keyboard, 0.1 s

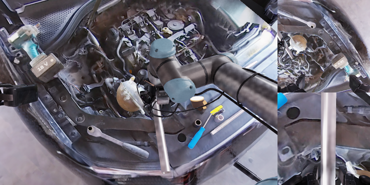R 82 777 274, 2 97 -24, -100 0 -8, 46. L -247 355 158, 0 86 50, -100 -1 1, 87. Camera 793, 1 92 39, 100 -1 0

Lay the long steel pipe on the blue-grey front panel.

R> f3 s1
